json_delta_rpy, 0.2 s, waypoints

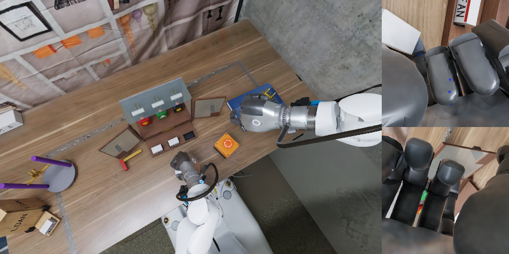R 482 -263 254, 65 -36 -67, -48 -87 0, 51, tips -55 -129 241, -53 -193 241, -11 -127 172, 11 -127 167, 23 -134 139. L 445 25 27, 25 67 -70, 93 -37 -2, 41, tips -75 140 221, -76 194 222, -32 148 128, -13 151 125, 2 166 111. Camera 351 12 776, 29 -16 -94, -47 -88 0

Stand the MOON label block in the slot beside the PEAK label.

{"right": {"position": {"x": 0.0, "y": 0.1, "z": 0.0}, "grip": 0.56, "thumb": {"thumb_x": 0.3, "thumb_y": -0.6, "thumb_z": 0.0}, "index": {"index_x": 0.4, "index_y": 0.9, "index_z": -0.1}}, "left": {"position": {"x": 6.6, "y": -7.3, "z": 32.9}, "rotation": {"roll": -1.4, "pitch": -0.5, "yaw": -2.8}, "grip": 0.00, "little": {"little_x": 0.0, "little_y": -0.1, "little_z": 0.0}}}
